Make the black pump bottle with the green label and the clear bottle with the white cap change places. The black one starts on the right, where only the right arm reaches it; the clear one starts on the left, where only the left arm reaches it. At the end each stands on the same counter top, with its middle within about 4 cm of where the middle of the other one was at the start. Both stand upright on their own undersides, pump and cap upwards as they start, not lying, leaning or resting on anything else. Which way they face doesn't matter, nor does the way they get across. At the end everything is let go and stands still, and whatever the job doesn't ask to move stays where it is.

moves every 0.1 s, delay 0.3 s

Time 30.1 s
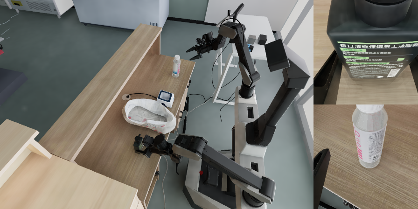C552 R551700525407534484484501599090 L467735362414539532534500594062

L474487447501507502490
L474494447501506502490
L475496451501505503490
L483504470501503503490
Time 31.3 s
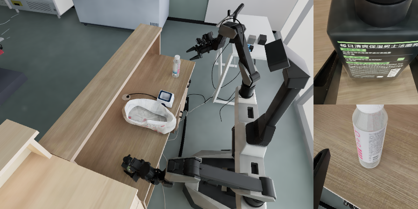C552 R551700525407534484484501599090 L455735334419538545549499587062

L501499502
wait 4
L500499501500501500535
L500499500500500500535
L500500499500500500529
L501500499500500500509
L507497495
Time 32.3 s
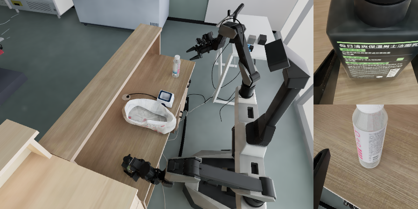C552 R551700525407534484484501599090 L455735335420537546549499587077

L513494491
L524486485
L531480479
L534474477
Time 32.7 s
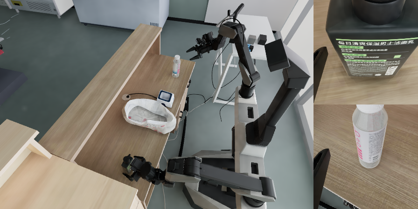C552 R551700525407534484484501599090 L456735334419537546549499587096

L533471478
L525475484
L516481488
L508491494
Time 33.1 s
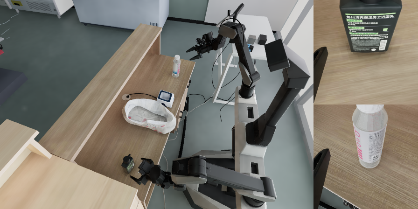C552 R551700525407534484484501599090 L468726328420537547550499587096

L504497497
L501501498
L501501498
hold
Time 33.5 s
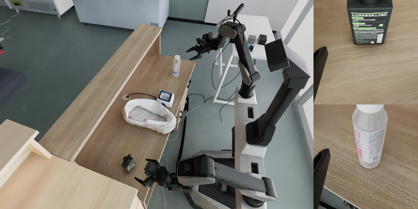C552 R551700525407534484484501599090 L473720325419537547550499587096

hold
hold
hold
hold
